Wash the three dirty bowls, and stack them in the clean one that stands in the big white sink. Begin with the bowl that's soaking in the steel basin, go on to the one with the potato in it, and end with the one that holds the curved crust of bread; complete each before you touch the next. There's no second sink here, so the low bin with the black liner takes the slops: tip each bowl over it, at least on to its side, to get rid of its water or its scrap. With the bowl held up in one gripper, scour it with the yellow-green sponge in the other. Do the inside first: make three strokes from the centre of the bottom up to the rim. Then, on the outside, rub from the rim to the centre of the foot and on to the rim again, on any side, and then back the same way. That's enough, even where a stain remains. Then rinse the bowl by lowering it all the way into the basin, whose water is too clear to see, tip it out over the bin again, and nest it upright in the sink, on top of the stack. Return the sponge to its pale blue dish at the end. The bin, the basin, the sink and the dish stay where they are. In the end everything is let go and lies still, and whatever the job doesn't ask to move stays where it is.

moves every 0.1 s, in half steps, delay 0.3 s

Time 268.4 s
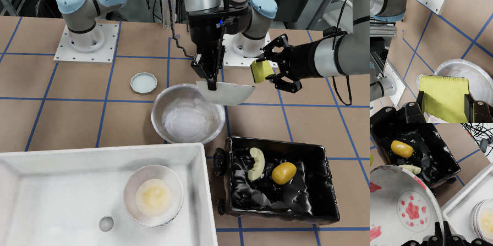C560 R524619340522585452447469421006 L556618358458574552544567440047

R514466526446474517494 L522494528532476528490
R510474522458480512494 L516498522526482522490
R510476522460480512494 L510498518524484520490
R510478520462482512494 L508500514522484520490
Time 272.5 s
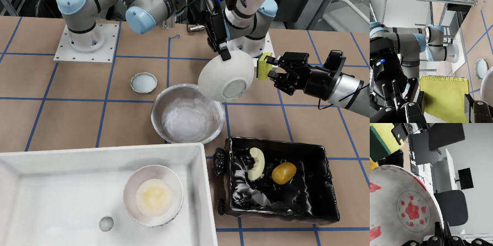C560 R531607353536530412491407464006 L560620365417518553519598497047

R504500504496488502494 L482502468500500498490
R506498504494482502494 L488500460500502498490
R506496504494478502494 L492496454500504498490
R508494504494476502494 L494496452502506498490
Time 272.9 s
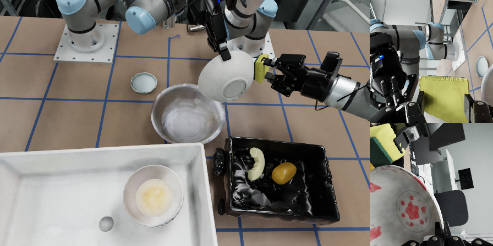C560 R531607353537530412491407464006 L558621363417517552518598497047

R506494502496482502494 L496496464
R506494504494480502494 L496496470500502500490
R508494504494476502494 L496498476500498500490
R508494506492472502494 L492498474
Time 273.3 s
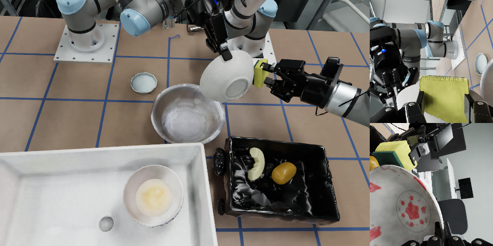C560 R532607354544529415495406465006 L557621358417518553519598497047

R510492506490470502494 L488498468500502500490
R510492508490468502494 L484498462
R508492506492474502494 L486498468500506500490
R508494508492472502494 L484500470
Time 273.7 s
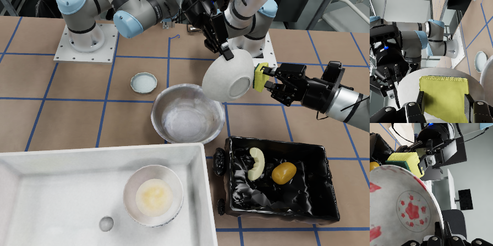C560 R533607354552528419499406467006 L556621355417518553519598497047

R508494508492470502494 L484500474500502500490
R510494510490466504494 L482502474498494500490
R510494512488462504494 L480502474496486500490
R512494514488458504494 L474502470494480502490
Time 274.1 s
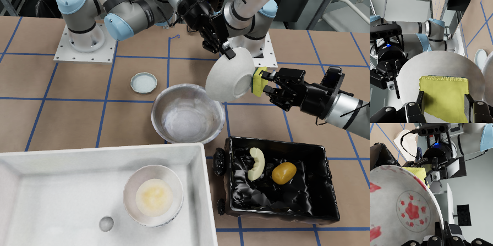C560 R535607355561526425504405471006 L554621351418517555519598497047

R512494516488456504494 L470504468494476502490
R508494514490462504494 L472502472494478502490
R506494512490466502494 L474502470496486500490
R504494510492470502494 L476500466498496500490
